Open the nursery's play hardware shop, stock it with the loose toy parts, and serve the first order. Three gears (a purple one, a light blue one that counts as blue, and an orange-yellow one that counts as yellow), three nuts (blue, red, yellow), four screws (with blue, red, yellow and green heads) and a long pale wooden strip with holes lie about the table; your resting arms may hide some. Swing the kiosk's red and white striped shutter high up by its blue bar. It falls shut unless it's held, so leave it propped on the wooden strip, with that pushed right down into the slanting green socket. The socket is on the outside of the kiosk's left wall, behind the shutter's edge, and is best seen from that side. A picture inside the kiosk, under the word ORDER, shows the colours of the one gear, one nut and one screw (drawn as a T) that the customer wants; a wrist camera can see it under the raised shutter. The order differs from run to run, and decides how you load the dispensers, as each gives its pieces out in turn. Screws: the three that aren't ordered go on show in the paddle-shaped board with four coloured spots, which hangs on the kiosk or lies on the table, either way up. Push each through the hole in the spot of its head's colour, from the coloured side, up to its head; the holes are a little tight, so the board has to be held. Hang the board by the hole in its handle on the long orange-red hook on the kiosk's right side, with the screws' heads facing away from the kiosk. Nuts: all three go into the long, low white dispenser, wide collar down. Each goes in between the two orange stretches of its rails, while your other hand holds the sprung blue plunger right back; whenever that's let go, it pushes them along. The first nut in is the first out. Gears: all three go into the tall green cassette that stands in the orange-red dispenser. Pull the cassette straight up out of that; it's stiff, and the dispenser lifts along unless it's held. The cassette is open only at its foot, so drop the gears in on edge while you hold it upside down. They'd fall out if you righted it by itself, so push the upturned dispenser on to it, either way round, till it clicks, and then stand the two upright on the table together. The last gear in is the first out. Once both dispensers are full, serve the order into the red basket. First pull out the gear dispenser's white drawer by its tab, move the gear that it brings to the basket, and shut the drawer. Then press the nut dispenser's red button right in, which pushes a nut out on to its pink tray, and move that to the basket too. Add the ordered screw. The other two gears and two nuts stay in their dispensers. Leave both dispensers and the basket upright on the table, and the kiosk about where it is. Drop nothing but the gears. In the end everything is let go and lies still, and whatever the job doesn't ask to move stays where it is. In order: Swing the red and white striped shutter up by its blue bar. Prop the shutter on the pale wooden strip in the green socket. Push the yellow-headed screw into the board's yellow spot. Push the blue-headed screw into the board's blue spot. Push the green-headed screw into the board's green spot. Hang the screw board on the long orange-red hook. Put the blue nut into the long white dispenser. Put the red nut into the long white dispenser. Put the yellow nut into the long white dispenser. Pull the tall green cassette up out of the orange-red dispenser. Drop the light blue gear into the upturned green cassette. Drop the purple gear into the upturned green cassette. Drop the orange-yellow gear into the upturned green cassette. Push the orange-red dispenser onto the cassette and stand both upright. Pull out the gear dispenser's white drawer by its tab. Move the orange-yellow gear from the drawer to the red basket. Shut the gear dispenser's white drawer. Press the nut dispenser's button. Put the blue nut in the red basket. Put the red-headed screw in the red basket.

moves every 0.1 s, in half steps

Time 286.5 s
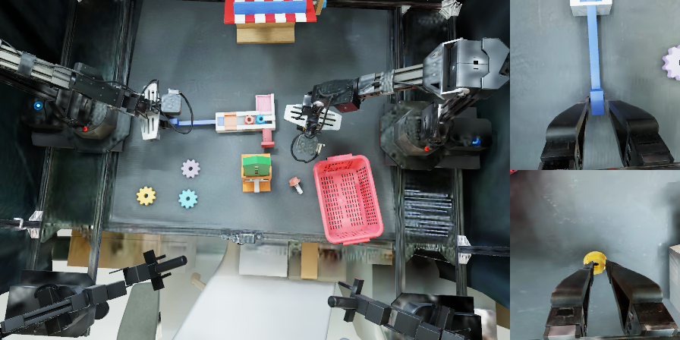C580 R532755327499599487403502523013 L435752332544590500503499400016

R500484500
R496466501
R490452503
R466444507
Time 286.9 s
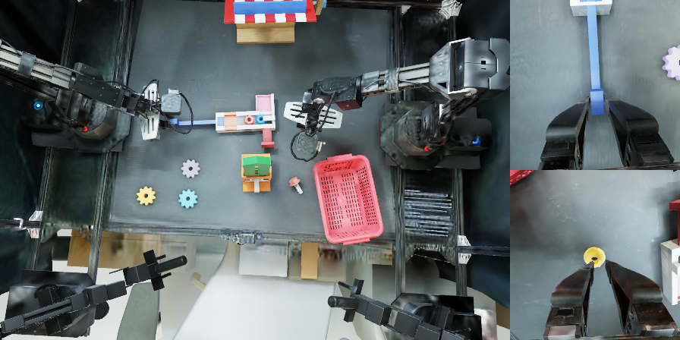C580 R531749327500599487403503524013 L435752332544590500503499400016

R445442513500502500500
R413448523500504500500
R391458534500506500500
R376464540500508500500
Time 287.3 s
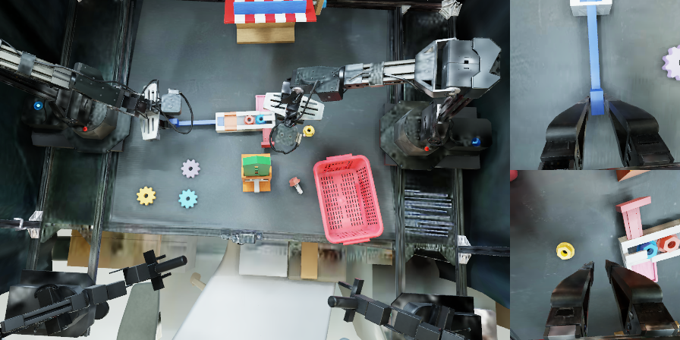C580 R515740331499599487403502525013 L435752332544590500503499400016

R370466542500510500500
R367472535503514500500
R366478526503518500500
R373490508504522502500
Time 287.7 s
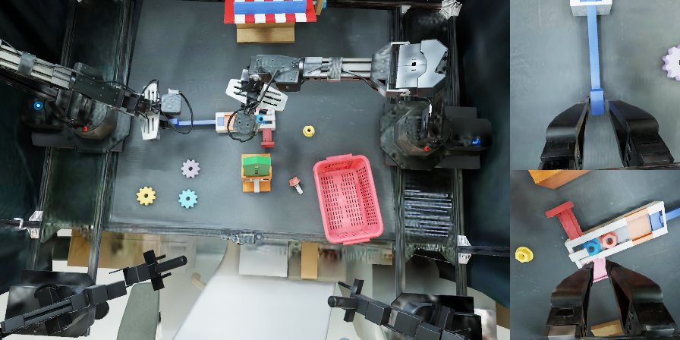C580 R492737336498599488406502535013 L435752332544590500503499400016

R381498492502524503500
R411512483502518503500
R436524480502512503500
R465530489502506503500
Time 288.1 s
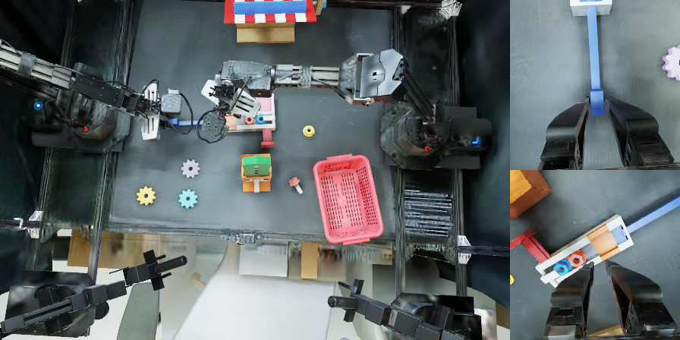C580 R478741335497599490411502546013 L435752332544590500503499400016

R482532496
R489522498
R495516496
R499508498
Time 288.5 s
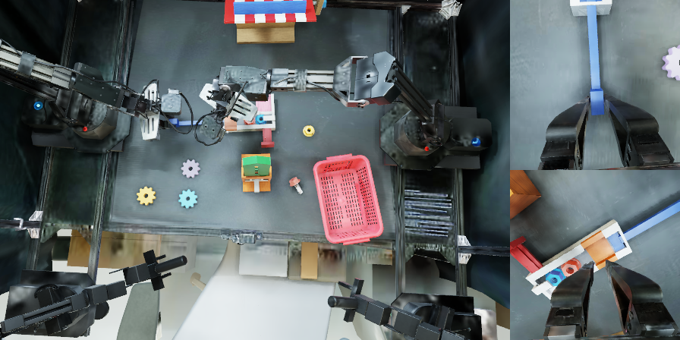C580 R476745335495599490412501547013 L435752332544590500503499400016

R500504497
hold
hold
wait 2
R501498494
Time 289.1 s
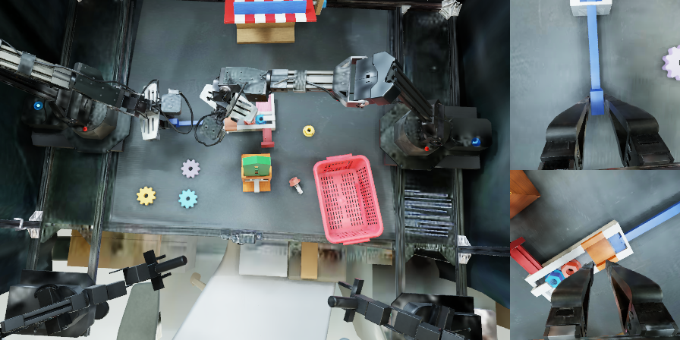C580 R476746335496599490412501547013 L435752332544590500503499400016

R500496497
R498494501
R498494501
R498494501
R498494501
R500494503
R498494501
R498494501
R498494501
R500494500
R498494501
R498494501
R498494501
R512484503499492498500
R526476508496484498500
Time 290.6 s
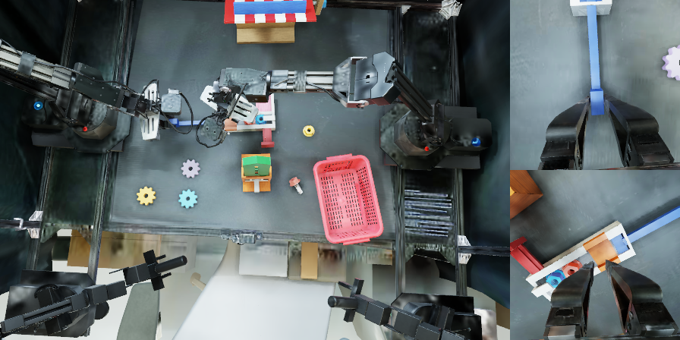C580 R478746334497599490410502544013 L435752332544590500503499400016

R555464512491468494510
R578452515485456493510
R602462522479446491514
R616478520475442489509
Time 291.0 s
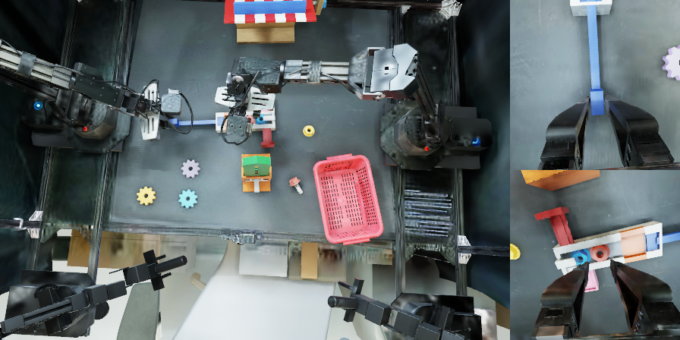C580 R489742334506598482402509518026 L435752332544590500503499400016

R627496512469442491513
R632508501465442493509
R633510493462444498509
R635510486460446502505
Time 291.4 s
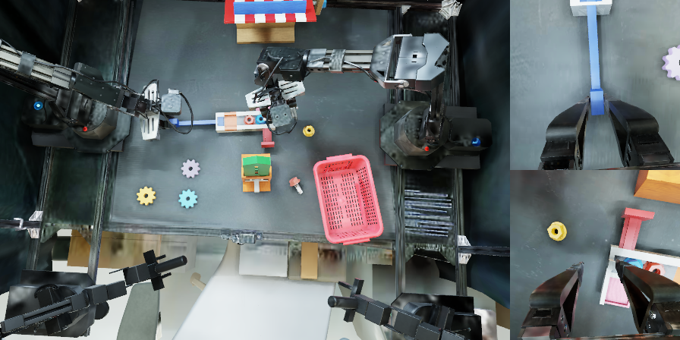C580 R511743334520593468404513476040 L435752332544590500503499400016

R621514479461454504500
R607518477465464506500
R575526480475478503500
R550530484484488502500
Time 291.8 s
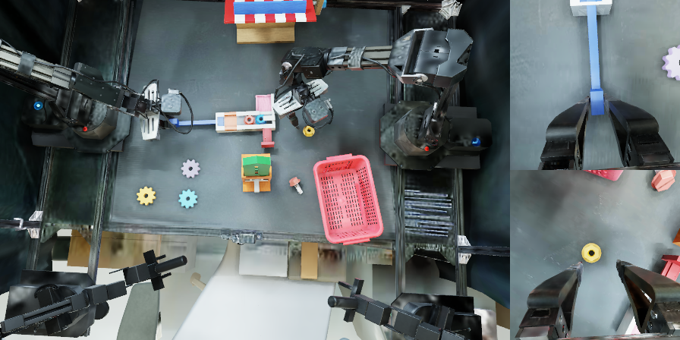C580 R530747329527585455414501450042 L435752332544590500503499400016

R529528492492496499500
R516522495
R510514500
R508510501
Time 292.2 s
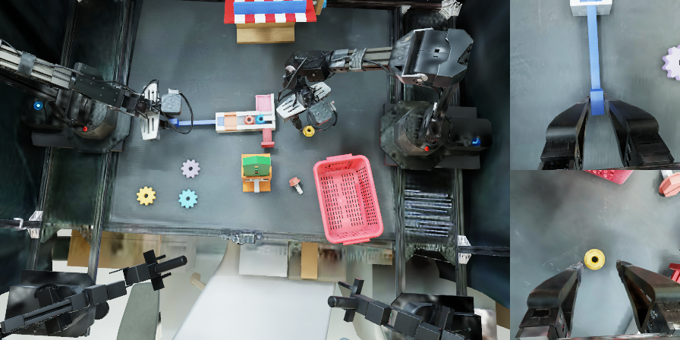C580 R532749328527585454414499448042 L435752332544590500503499400016

R508508501
R508508501
R508508501
R507506503
R508506501
R507504503
R506504501
R507504503
R507504503
R507504503
R507504503
R505504504
R504504502
R504504502
R507504503
R504502502
R504504502
R504502502
R504502502
R506504501
R504504502
R505502504
R506504501
R506504501
R506504501
R504502502
R507508503
R507512503
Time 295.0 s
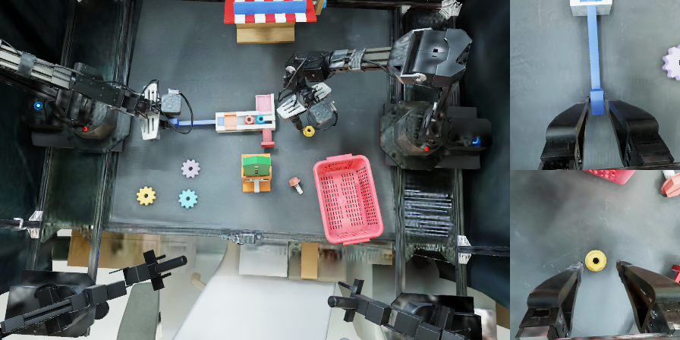C580 R533750328527584454414499448042 L435752332544590500503499400016

R508520501
R508526501
R510530500
R509530499
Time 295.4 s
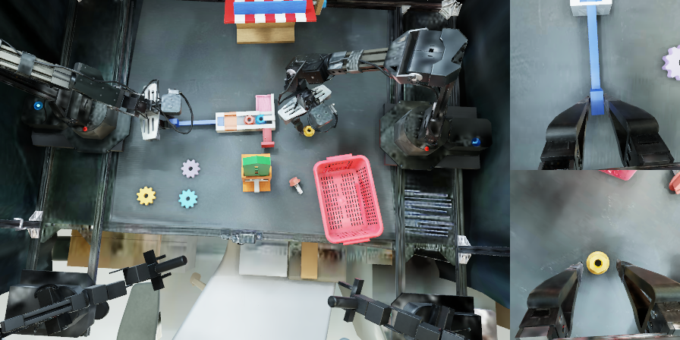C580 R534754327528584453414499448042 L435752332544590500503499400016

R509524499
R507518500
R506512501
R506508501
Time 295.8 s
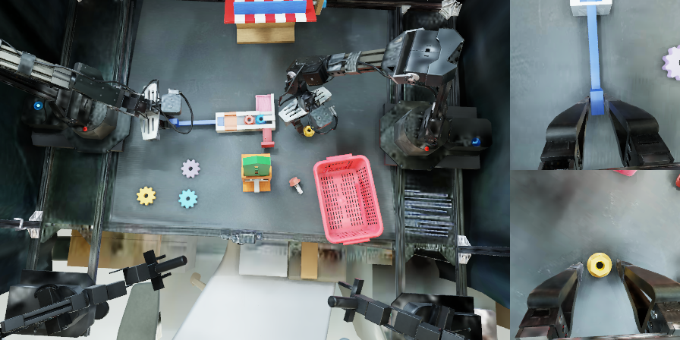C580 R534757327527584453414499449042 L435752332544590500503499400016

R503504500
R504504499
R503500498
R500494497
R503496498
R500496497
hold
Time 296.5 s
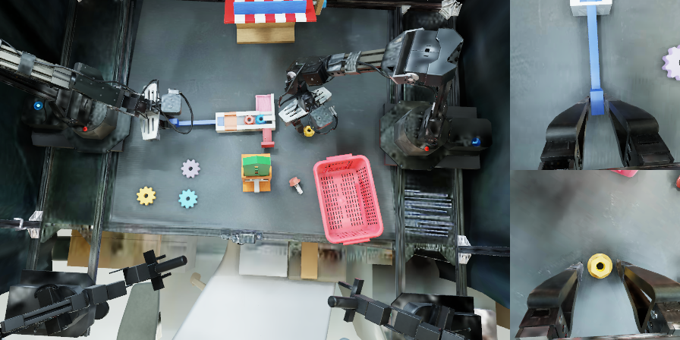C580 R534757327528584453414500449042 L435752332544590500503499400016

hold
hold
hold
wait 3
R498498501500502500470
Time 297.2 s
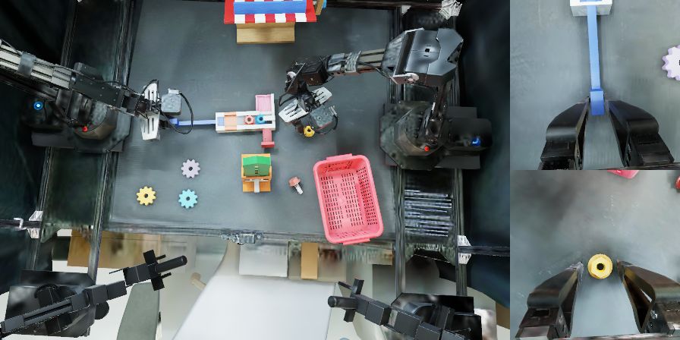C580 R534756327528583453414500449036 L435752332544590500503499400016

R498498501500500500470
R498498501500500500482
R500500500500500500492
R500500500501500502492
R500500500501500502492
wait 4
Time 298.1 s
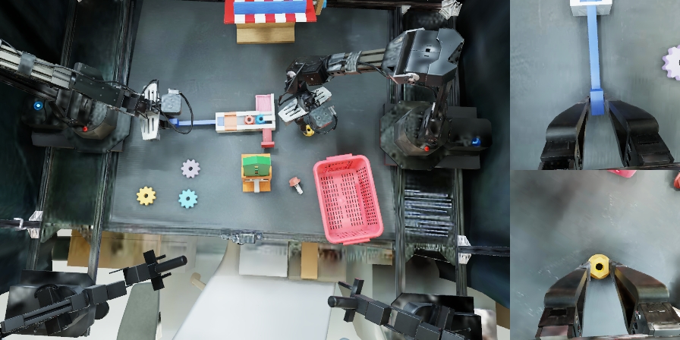C580 R534756327528584453414500449021 L435752332544590500503499400016

hold
hold
R503494500
R502482499
R502462499500504497490
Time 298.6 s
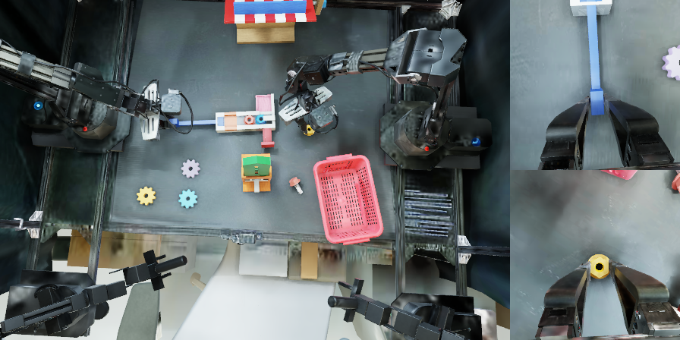C580 R534755327527584453414500449021 L435752332544590500503499400016

R499444498502506499490
R494424499506522501490
R490412497511534505490
R493404493514554505490
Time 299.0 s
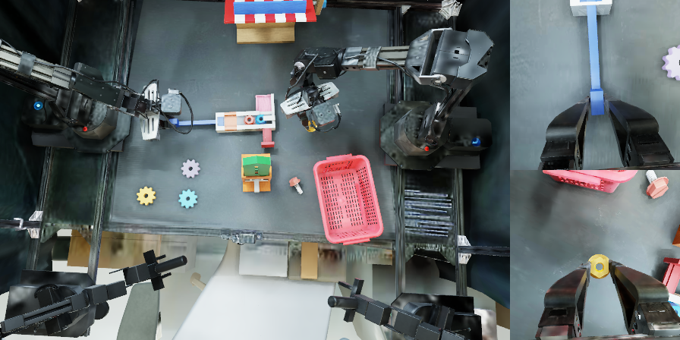C580 R534741326519586453407502465021 L435752332544590500503499400016

R498404487512564503490
R483416490508568504490
R465428496505568506490
R428456506500562507490
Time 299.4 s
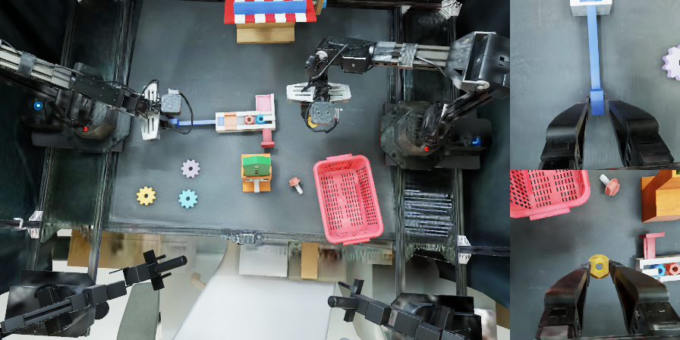C580 R530726325498589455400501506021 L435752332544590500503499400016

R395472515499556508490
R363496523496550508490
R347514524493546507490
R340528522492544506490
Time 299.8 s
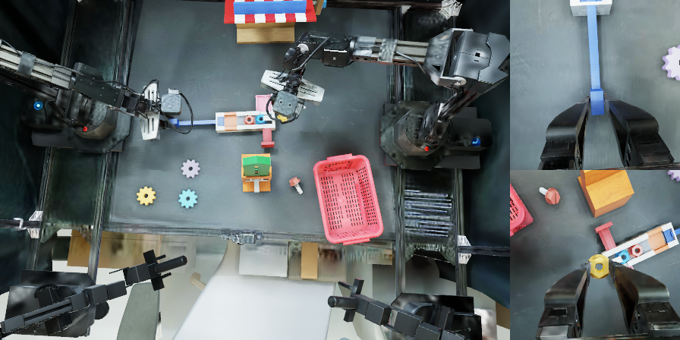C580 R509726329481588457407498538021 L435752332544590500503499400016

R339532523490546507490
R346538520490544507490
R355544518490542507490
R386550513492534506490
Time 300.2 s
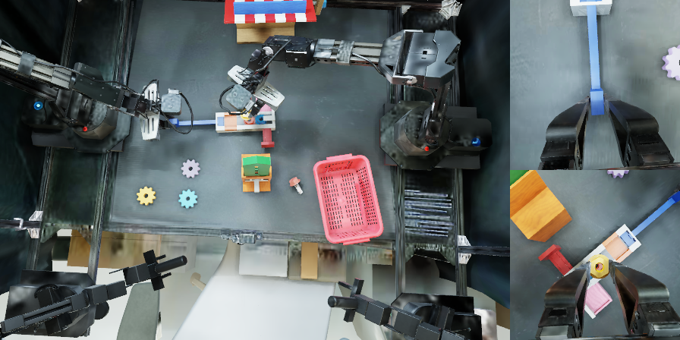C580 R485734333468586459421500561021 L435752332544590500503499400016

R415556509492526506490
R449550505495514504490
R471546504497508502490
R483532500
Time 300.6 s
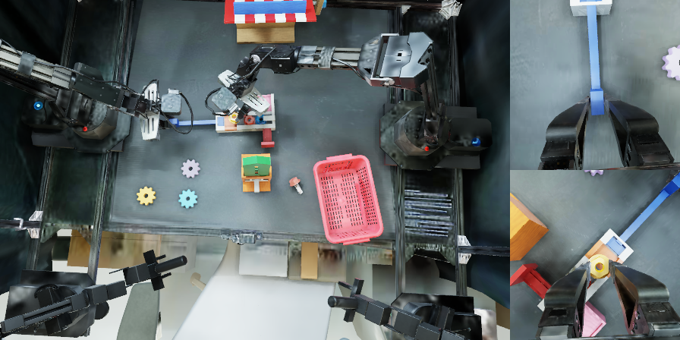C580 R478744334465584460426502568021 L435752332544590500503499400016

R486520501
R492510499
R494506499
R494502499
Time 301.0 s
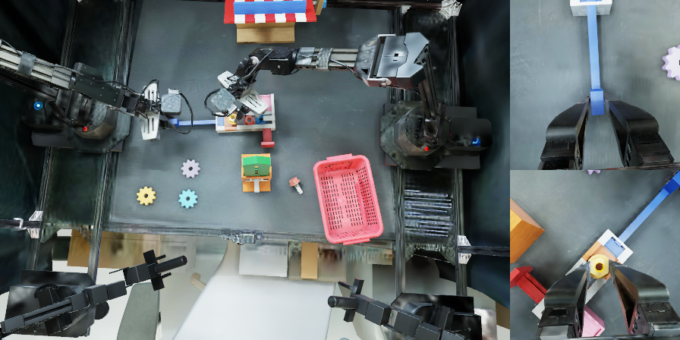C580 R477746334464584460427501568021 L435752332544590500503499400016

R494500499
R496500498
R494500499
R494500499
R494500499
R494500499
R494500499
R494500499
R494500499
R494500499
R494500499
R494500499
R496502501
R494500499
R496500501
R496502498
R496500498
R496500498
hold
hold
hold
R496500498
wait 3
R497498502
hold
hold
R498498501
R497502502
R497504500501500504490
R496506501
R498510501
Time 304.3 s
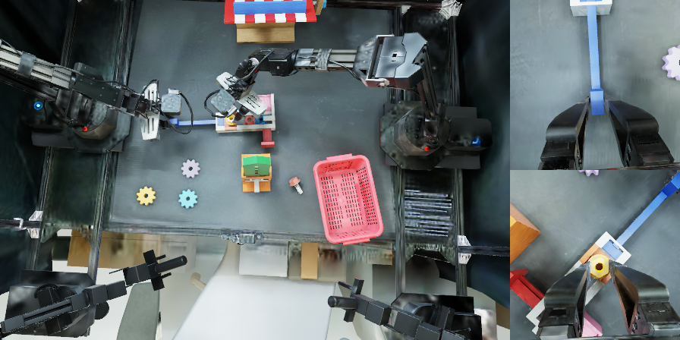C580 R476747334462583460427499568021 L435752332544590500503499400016

R502514499
R503518498
R506520498
R504518499
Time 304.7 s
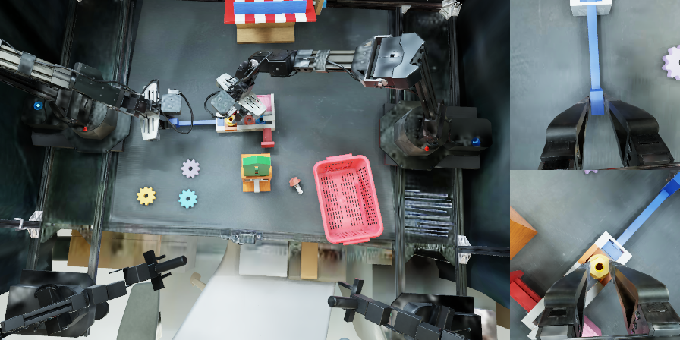C580 R475749334461583460427499568021 L435752332544590500503499400016

R506514498
R505512496
R503508498
R504508499
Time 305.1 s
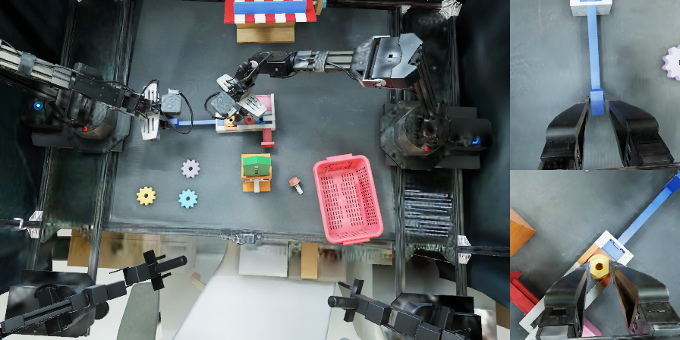C580 R475750334461583460427499568021 L435752332544590500503499400016

R506506498
R504504499
R505504496
R504504499
R505502496
R506500495
R508502497
R505500496
R506500498
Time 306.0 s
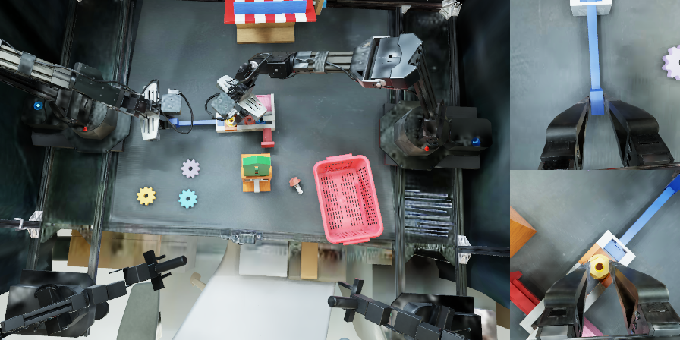C580 R476751334462583460427499568021 L435752332544590500503499400016

R504498499
R506500498
hold
R504496499
R504498499
R504498499
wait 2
R504498499
R504498499
hold
R504498499500500500514
R504498499500500500511
R502496499500500500507
